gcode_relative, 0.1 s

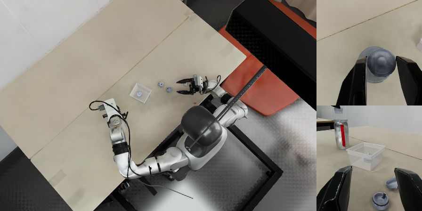R 260 -144 86, 63 77 9, 77 -63 -1, 44. L 375 179 156, 67 -25 -70, -36 -93 -1, 29. Camera -24 255 1392, 21 -19 -96, -67 -74 0

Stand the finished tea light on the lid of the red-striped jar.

T1 G91 G1 X0.0 Y0.0 Z0.0 A0.0 B0.0 C0.0 S44.3
T2 G91 G1 X0.5 Y-1.5 Z-3.8 A0.0 B0.0 C0.0 S0.0
